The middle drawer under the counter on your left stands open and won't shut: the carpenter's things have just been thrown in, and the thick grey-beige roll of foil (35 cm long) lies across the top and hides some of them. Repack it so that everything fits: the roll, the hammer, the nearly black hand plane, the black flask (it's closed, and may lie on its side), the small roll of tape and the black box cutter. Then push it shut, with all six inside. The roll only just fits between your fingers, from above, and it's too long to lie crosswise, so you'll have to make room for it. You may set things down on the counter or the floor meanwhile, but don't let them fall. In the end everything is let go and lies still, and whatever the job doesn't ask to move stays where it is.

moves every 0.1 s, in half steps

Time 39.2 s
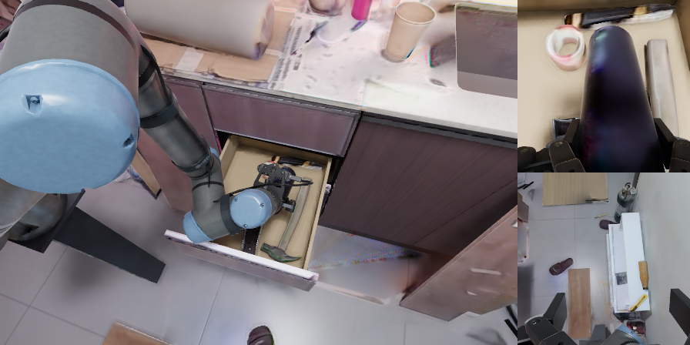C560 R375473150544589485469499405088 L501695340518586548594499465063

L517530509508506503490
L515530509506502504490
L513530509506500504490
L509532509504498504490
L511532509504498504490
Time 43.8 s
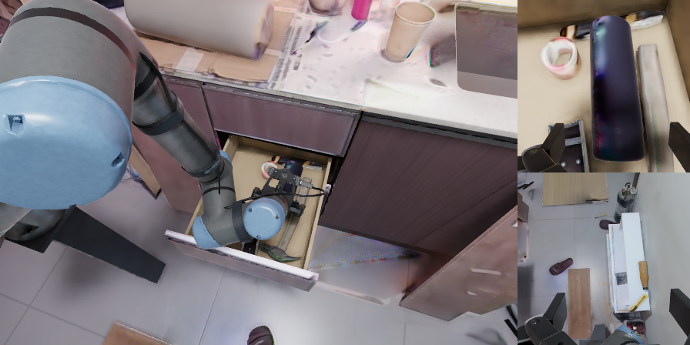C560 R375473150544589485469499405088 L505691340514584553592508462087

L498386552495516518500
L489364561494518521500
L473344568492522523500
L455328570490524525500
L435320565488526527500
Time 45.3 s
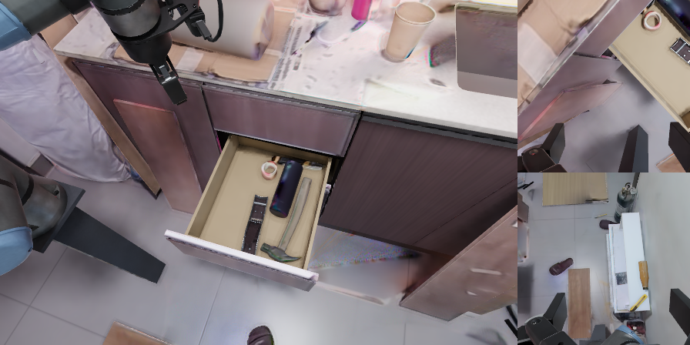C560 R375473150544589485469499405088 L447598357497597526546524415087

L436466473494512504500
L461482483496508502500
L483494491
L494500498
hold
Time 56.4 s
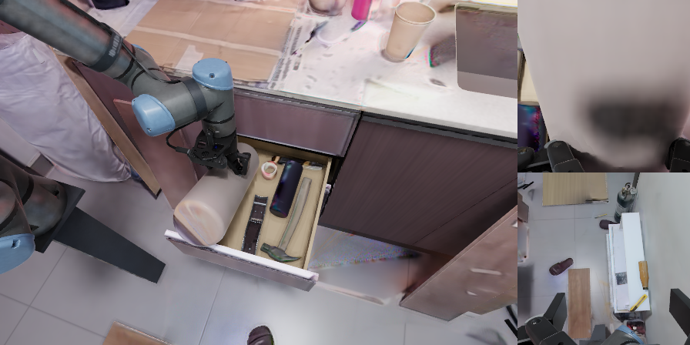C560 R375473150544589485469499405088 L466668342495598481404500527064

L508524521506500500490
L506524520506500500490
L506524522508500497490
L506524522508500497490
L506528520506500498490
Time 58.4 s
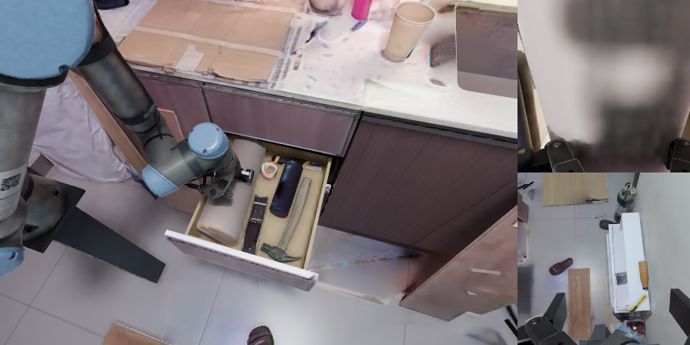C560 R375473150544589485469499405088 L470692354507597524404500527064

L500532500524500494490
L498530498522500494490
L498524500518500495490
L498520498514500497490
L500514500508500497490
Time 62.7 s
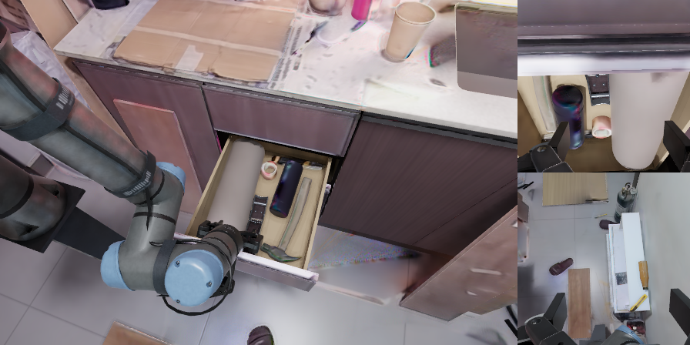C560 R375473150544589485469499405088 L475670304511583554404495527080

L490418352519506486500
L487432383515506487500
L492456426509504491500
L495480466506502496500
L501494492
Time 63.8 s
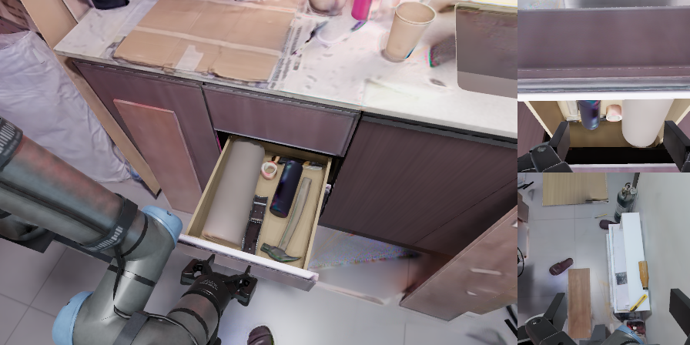C560 R375473150544589485469499405088 L474665284519576562405500530080

L504658500514500497500
L492656503514502497500
L486616505510502497500
L492556503
L498516502
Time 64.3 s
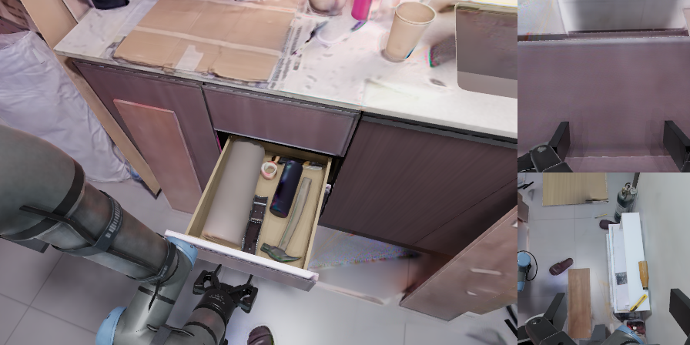C560 R375473150544589485469499405088 L474690285521570568405500530080

hold
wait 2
L503502512
L506502524
L509502533
L507502532
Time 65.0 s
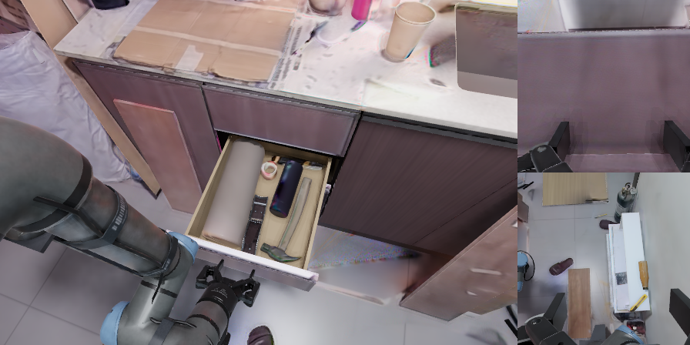C560 R375473150544589485469499405088 L475690289522570568405500531080

L509502531
L507502534
L509502535
L507502534
L509502531
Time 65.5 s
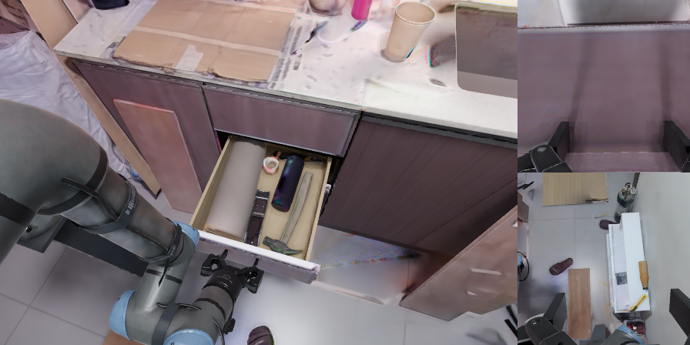C560 R375473150544589485469499405088 L477690296522570568405500531080

L507502534
L507502534
L507502534
L509502533
L509502533
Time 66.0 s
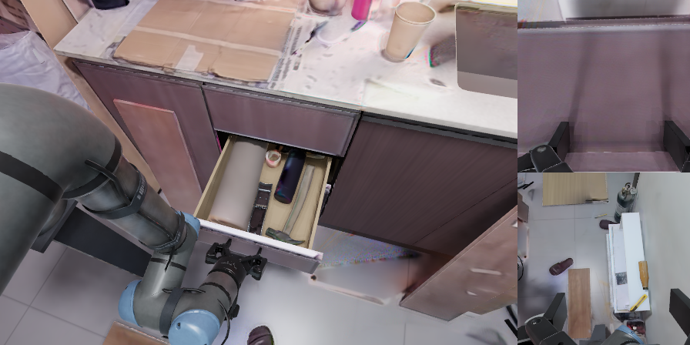C560 R375473150544589485469499405088 L480690303522570568405500531080

L509502533
L507502532
L507502532
L507502532
L509504533
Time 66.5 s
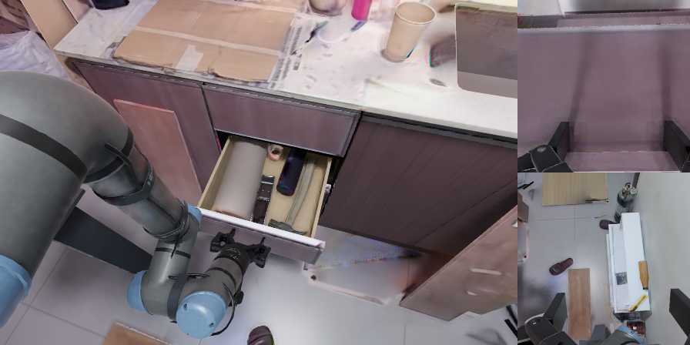C560 R375473150544589485469499405088 L482690310522570568405500531080

L509504533
L509504533
L509502531
L509502533
L509502531
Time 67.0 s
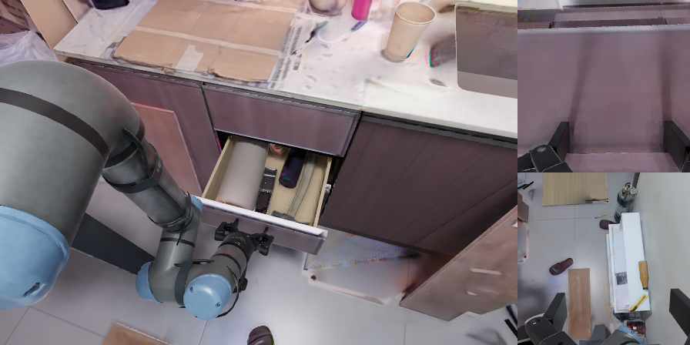C560 R375473150544589485469499405088 L484690317522570568405500531080

L509502533
L509502531
L509502533
L509502531
L511502533
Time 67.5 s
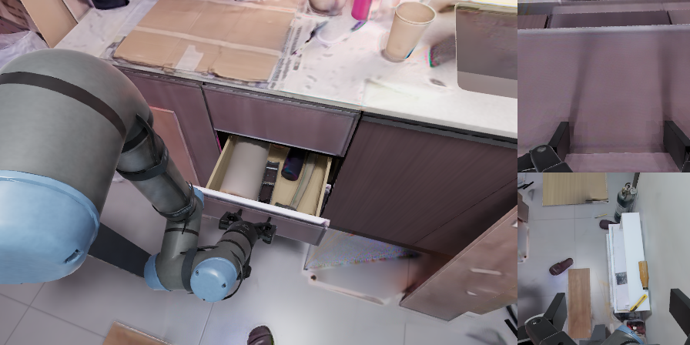C560 R375473150544589485469499405088 L486690324522570568405500531080

L511502531
L511502533
L509502531
L509502533
L509502531
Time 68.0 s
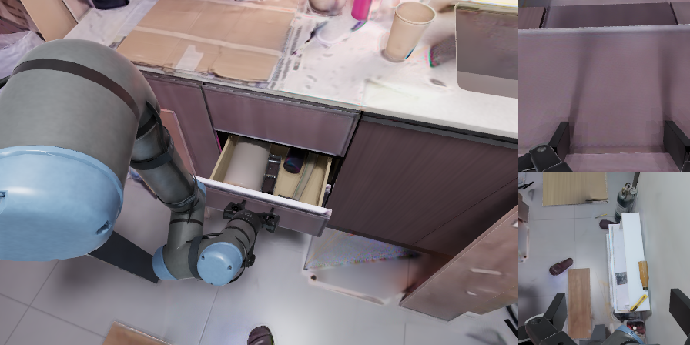C560 R375473150544589485469499405088 L488690331522570568405500531080

L509502533
L509502531
L509502533
L511502531
L511502533
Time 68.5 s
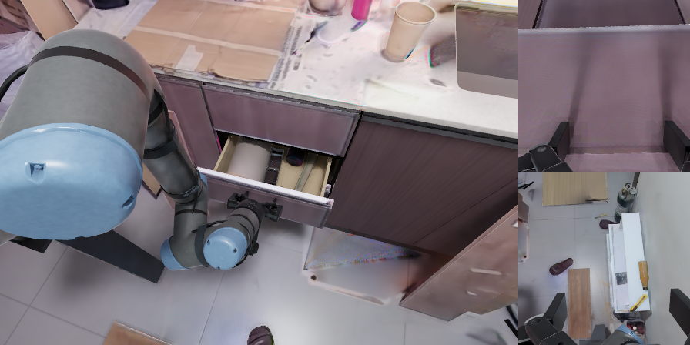C560 R375473150544589485469499405088 L490690338522570568405500531080

L511502531
L509500531
L509500531
L509502533
L511502533
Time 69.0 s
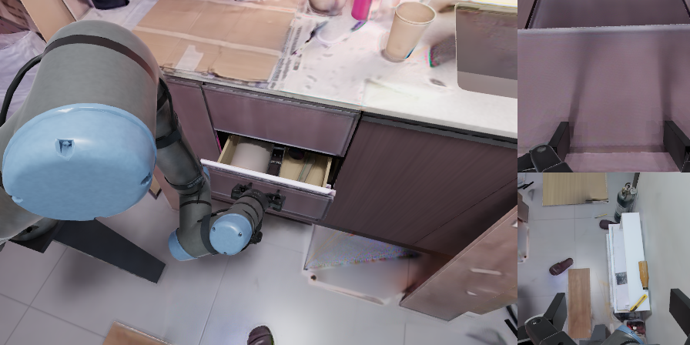C560 R375473150544589485469499405088 L493690346522570568405500531080

L509502533
L509502531
L509502533
L511502531
L511502531
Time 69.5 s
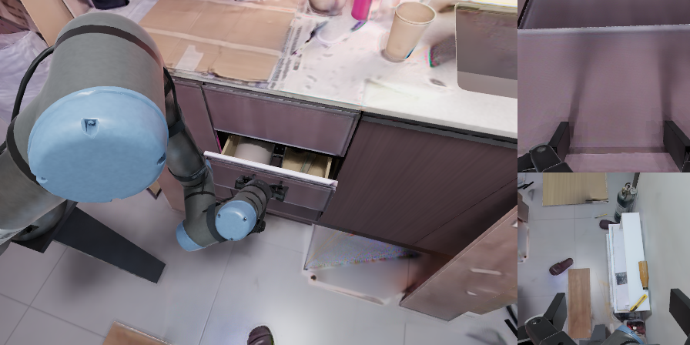C560 R375473150544589485469499405088 L495690353521570568405500531080

L511502531
L509502533
L509502533
L509502533
L509502531
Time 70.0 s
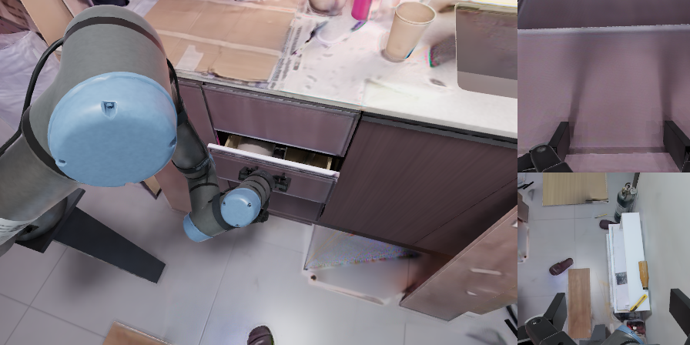C560 R375473150544589485469499405088 L498690360522570568405500531080

L509502531
L508502527
L506502522
L505502518
L505502518
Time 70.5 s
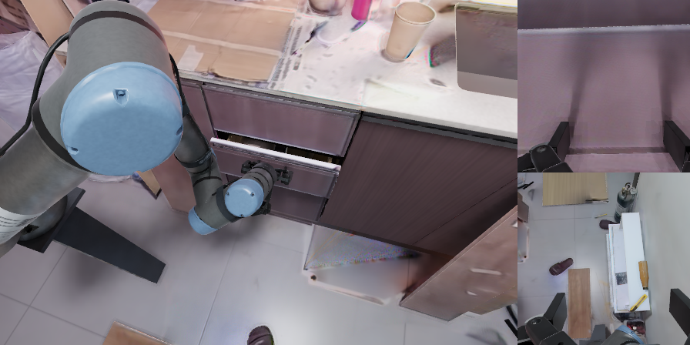C560 R375473150544589485469499405088 L499690365522570568405500531080

L506502522
L506502520
L503502518
L503502514
L503502512
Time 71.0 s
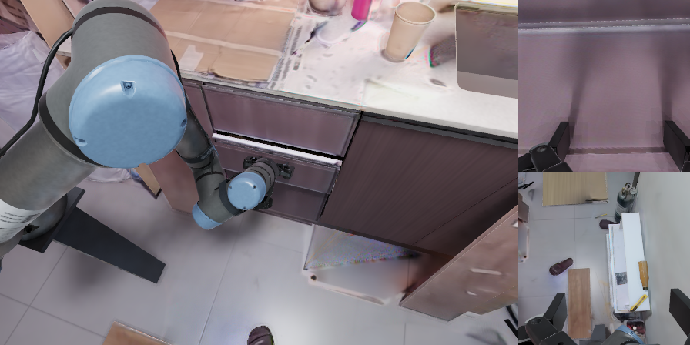C560 R375473150544589485469499405088 L500690369522570568405500531080

L503502512
L503502512
L503502510
L503502510
L501502508
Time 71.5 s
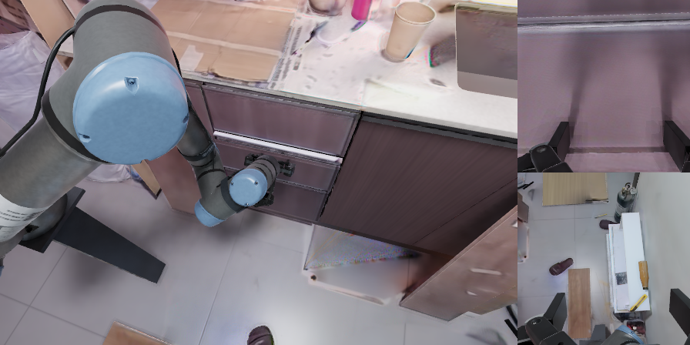C560 R375473150544589485469499405088 L501690371522570568405500531080

L501502508
L500502506
L500502506
L500502506
L500502506
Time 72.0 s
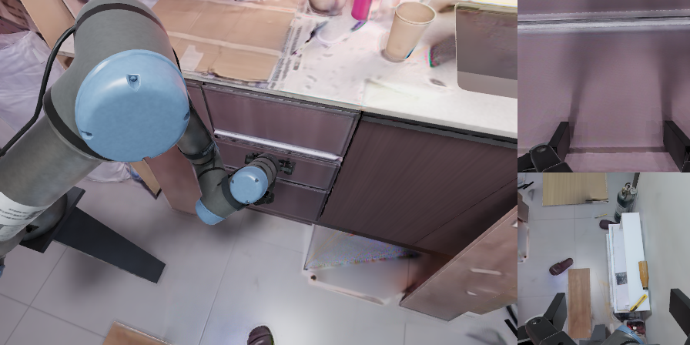C560 R375473150544589485469499405088 L502690372522570568405500531080

L501502508
L500504506
L500504506
L500502506
L500502506
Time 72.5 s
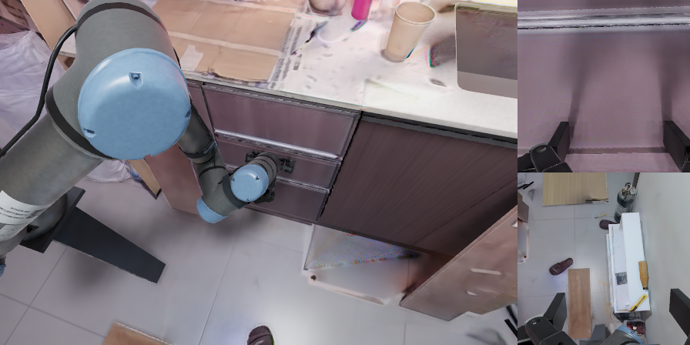C560 R375473150544589485469499405088 L502690374522570568405500531080

L500502506
L502502506
L500502504
hold
hold
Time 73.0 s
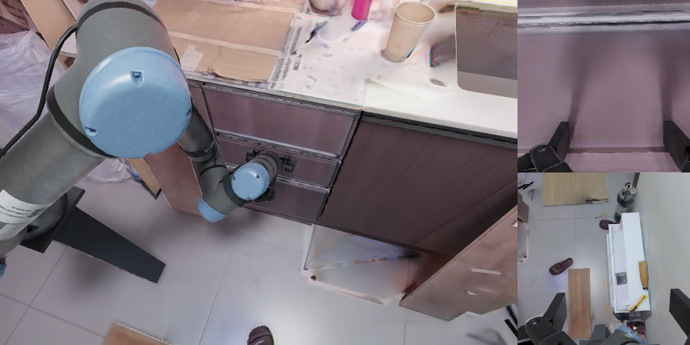C560 R375473150544589485469499405088 L502690374522570568405500530080

hold
L489490463
L470466398
L460452373
L473464418
L492486477
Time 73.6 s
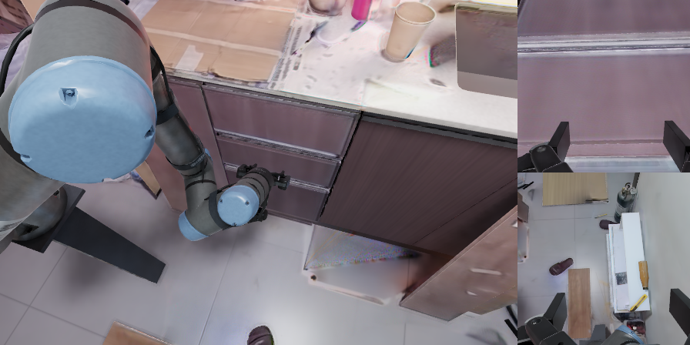C560 R375473150544589485469499405088 L497684358521571568405500531080

hold
hold
hold
hold
hold
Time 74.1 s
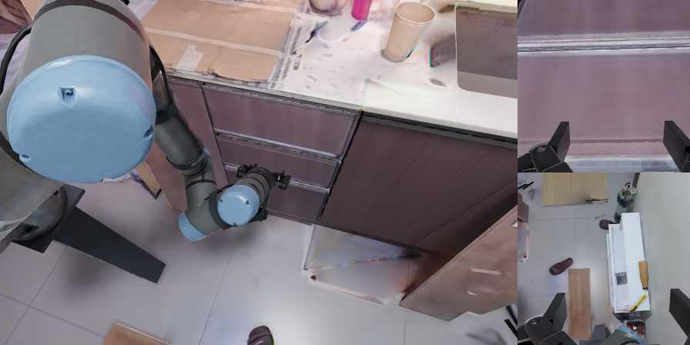C560 R375473150544589485469499405088 L497684358521570568405500531080

hold
hold
hold
hold
hold
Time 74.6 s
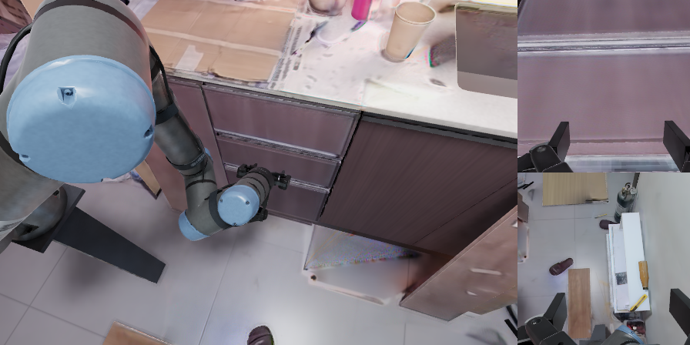C560 R375473150544589485469499405088 L497684358521570568405500531080

hold
hold
hold
hold
hold
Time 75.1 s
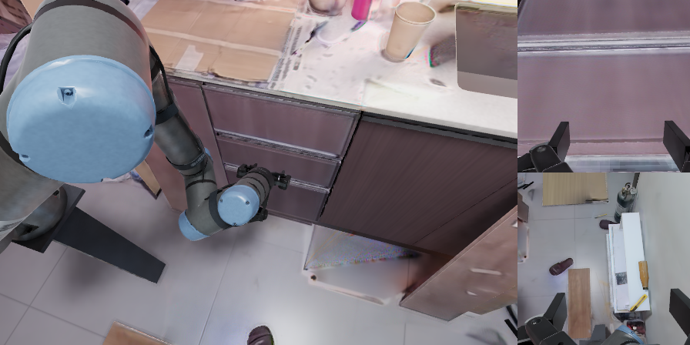C560 R375473150544589485469499405088 L497684358521570568405500531080

done
